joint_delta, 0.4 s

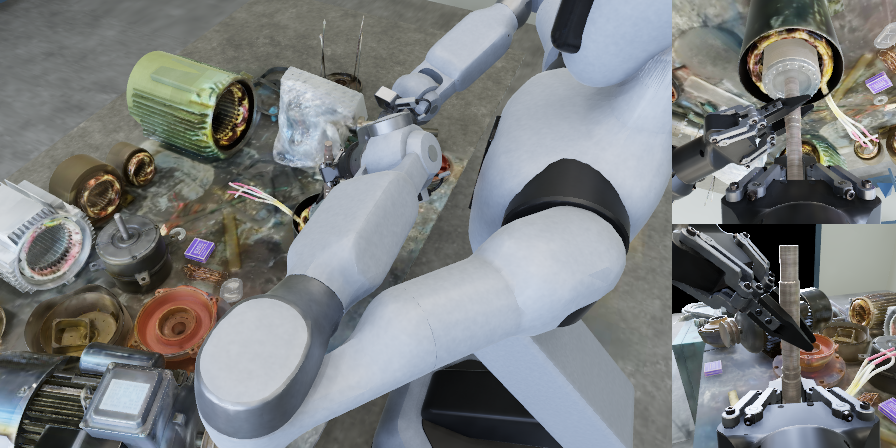R joints -154 -18 92 126 67 4 -12, 378 -9 231, 35 87 -34, 93 -38 0, 19. L joints -35 -41 64 -141 54 -20 59, 382 -31 295, 59 -46 -67, 62 78 0, 16. Camera 100 603 935, 25 -61 -75, -93 -38 0

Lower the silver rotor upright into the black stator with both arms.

R470471471468469544518481 L570499525504589511494484
